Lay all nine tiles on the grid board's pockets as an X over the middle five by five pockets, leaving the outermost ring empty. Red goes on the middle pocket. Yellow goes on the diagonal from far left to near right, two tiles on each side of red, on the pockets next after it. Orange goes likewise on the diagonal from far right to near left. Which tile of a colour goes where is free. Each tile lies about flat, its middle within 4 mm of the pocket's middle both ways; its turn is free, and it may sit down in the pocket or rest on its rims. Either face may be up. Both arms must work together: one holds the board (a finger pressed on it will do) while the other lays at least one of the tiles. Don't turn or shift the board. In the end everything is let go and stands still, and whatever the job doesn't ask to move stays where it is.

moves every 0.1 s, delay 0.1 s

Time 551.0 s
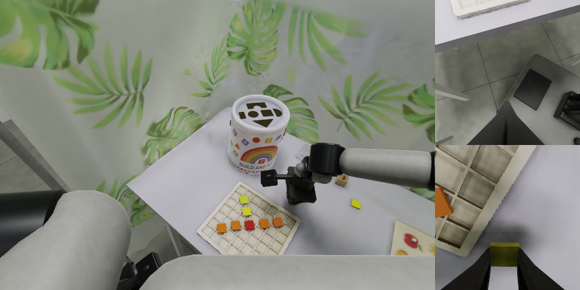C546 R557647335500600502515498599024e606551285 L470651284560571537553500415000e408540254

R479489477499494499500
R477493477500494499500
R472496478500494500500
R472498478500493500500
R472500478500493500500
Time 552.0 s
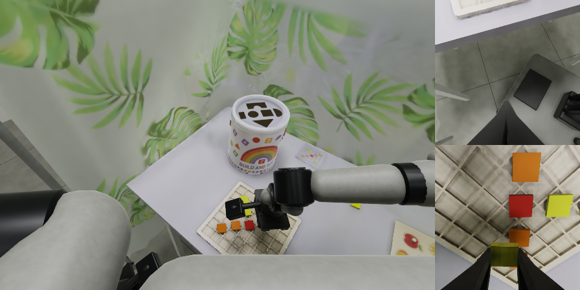C546 R532644314500600501494499600024e598556290 L470651284560571537553500415000e408540254

R484501485499496500500
R489501489
R495505493
R499509495
R502510496
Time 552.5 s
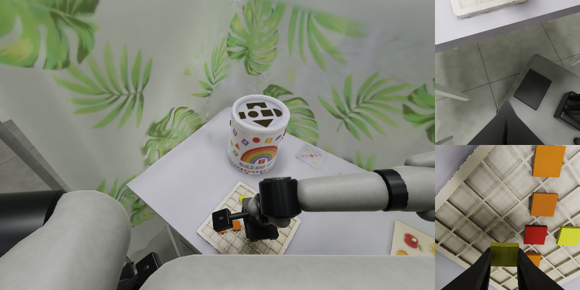C546 R525645310499600500489500599024e594560292 L470651284560571537553500415000e408540254

R502509497e498499502
R500508497e497499502
R500507497
R500507500
R500505499
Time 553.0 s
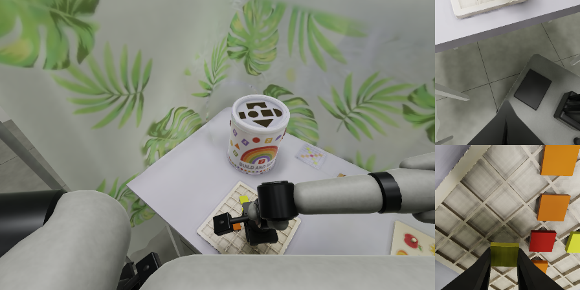C546 R526649309500600500490500599024e593561293 L470651284560571537553500415000e408540254

R499503497
R499501497
R500501497
R500501498
R500501498
R500501498
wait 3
R499502498
R499504498
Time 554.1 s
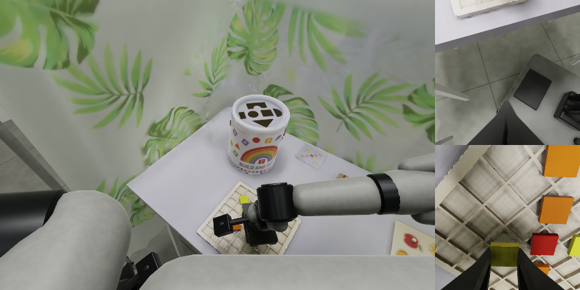C546 R526650309500600500490500599024e593561293 L470651284560571537553500415000e408540254

R500504498
R500504500
R500502501
hold
hold
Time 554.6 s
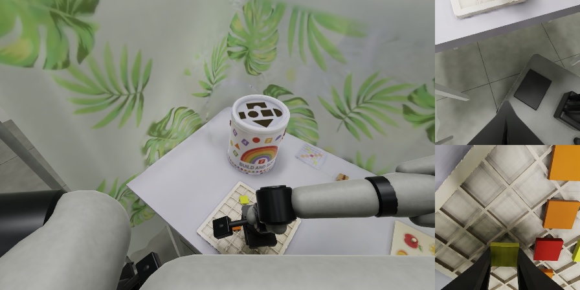C546 R526652308500600500489501599024e593562292 L470651284560571537553500415000e408540254

hold
R501502501501499500500
R501503501
R501503500
R501503501
R500502500
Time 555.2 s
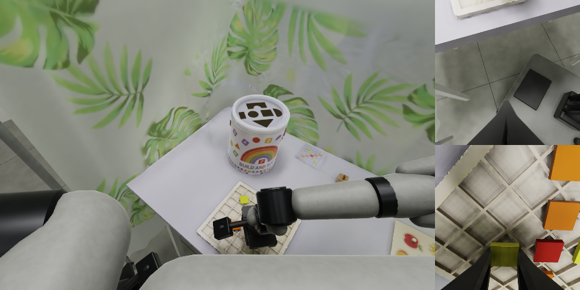C546 R526653308500600500489500599024e593562292 L470651284560571537553500415000e408540254

hold
R500500500500500500514
R500500500500500500511
R500500500500500500507
hold
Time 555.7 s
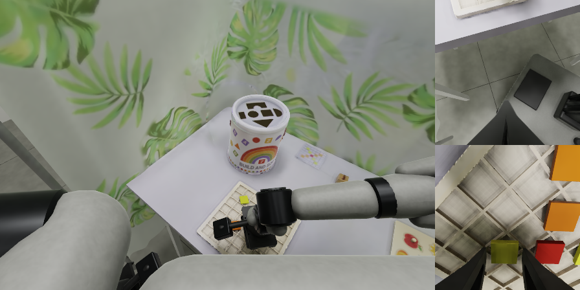C546 R526653308500600500489500599035e593562292 L470651284560571537553500415000e408540254

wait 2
R500493500
R500486500
R513481504500503500500
R529480509500507499500
R540486514500510498500
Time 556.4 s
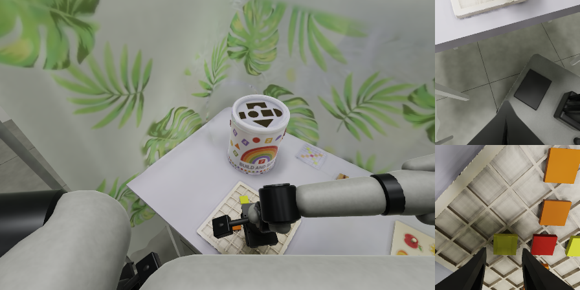C546 R527648309499600501489499599035e595559291 L470651284560571537553500415000e408540254

R539490515500509499500
R537493512499508500500e520475487
R526495507498506499500e512481492
R527496512501506499506
R532498514501507500506
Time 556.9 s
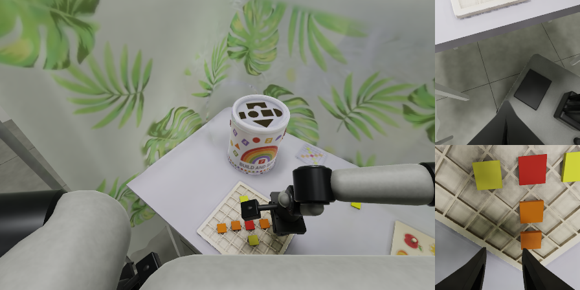C546 R543644313500600499501501600035e604550286 L470651284560571537553500415000e408540254

R541499513500509499500
R528499508499506499500
R527499508499506499500
R530500509499507500500
R540499514500509499500
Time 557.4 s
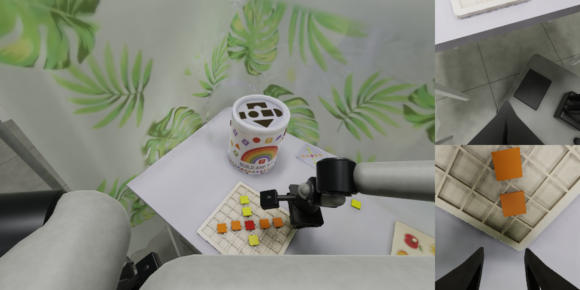C546 R555644318500600501510499599040e609545281 L470651284560571537553500415000e408540254

R530500507499506499500
R526499506498506500500
R530499508499507501500
R539499513500508500500
R530501506499506499500
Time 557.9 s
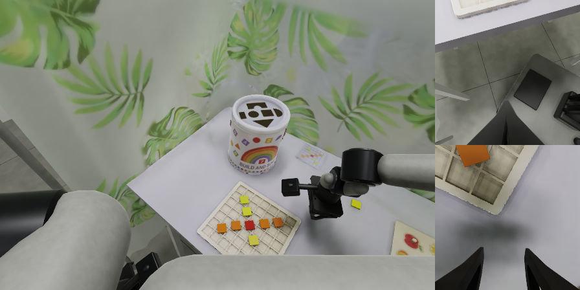C546 R571643325500600502522498597040e613540276 L470651284560571537553500415000e408540254

R526500505498506500500
R528499508498507501500
R538499513499509500500
R529500506499507499500
R524501504499506500500
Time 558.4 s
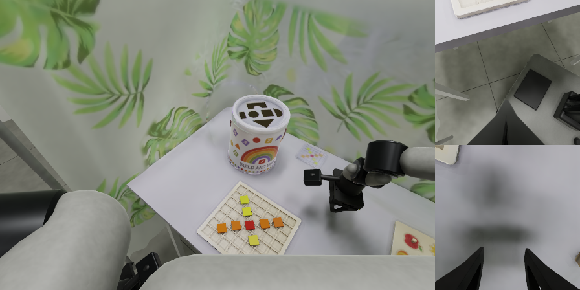C546 R587643330501600502533498594040e615537273 L470651284560571537553500415000e408540254

R527501507499506501500
R537500512499508501500
R528499506499506500500
R524501505499506500500
R522502507499505501500
